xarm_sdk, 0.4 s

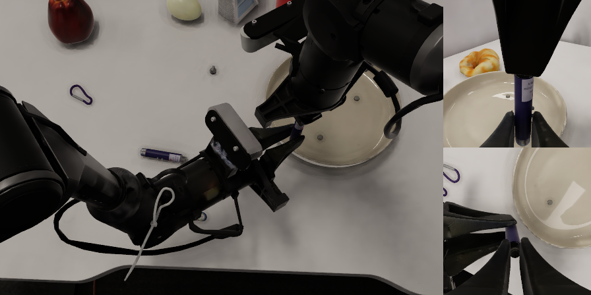R 291 -75 165, 10 7 -99, 57 -82 0, 7. L 283 -65 108, 59 -78 -21, -80 -60 -1, 11. Camera -9 -8 715, 41 5 -91, 7 -100 -2
right.set_servo_cartesian([290.9, -74.6, 165.4, -179.9, -6.8, 34.7])
right.set_gripper_position(57)
left.set_servo_cartesian([282.6, -64.9, 107.5, -178.4, -78.0, -54.4])
left.set_gripper_position(98)

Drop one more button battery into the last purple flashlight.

right.set_servo_cartesian([292.6, -72.8, 163.0, -179.8, -6.6, 34.7])
right.set_gripper_position(0)
left.set_servo_cartesian([282.8, -64.8, 107.4, -178.4, -78.0, -54.4])
left.set_gripper_position(0)
